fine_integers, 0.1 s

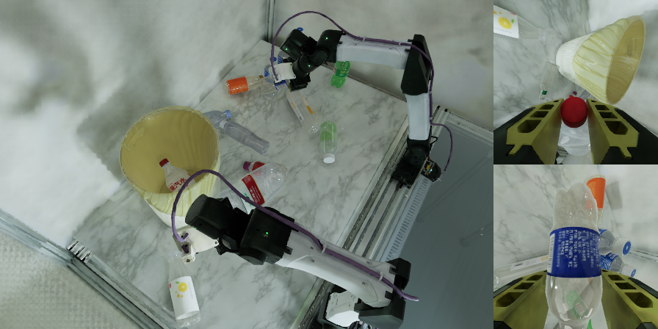R 488 -267 171, 47 -19 -86, 69 -53 50, 53. L 356 332 316, 62 -19 -76, 68 -36 64, 29. Camera 128 518 1029, 29 -42 -86, -83 -56 -1
48799,-26749,17142,23985,12278,4798,5347,35619,33151,31563,21443,13615,6025,2864

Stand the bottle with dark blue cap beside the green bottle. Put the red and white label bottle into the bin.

42655,-32828,19592,20778,14997,983,4670,41053,34853,41055,19033,11973,9310,2175
